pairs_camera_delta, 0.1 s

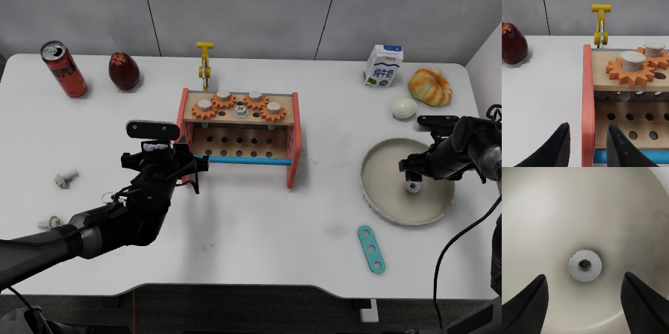R 361 15 854, 0 29 96, 100 -1 0, 50. L -141 -45 746, 3 -50 86, 100 3 -2, 24. Camera 851, 3 -41 -91

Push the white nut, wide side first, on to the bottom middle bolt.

R: position x=+0 y=+11 z=+22 rotation rx=-3.4 ry=-0.6 rz=+0.2 grip=-1 | L: position x=+0 y=+0 z=+0 grip=+1
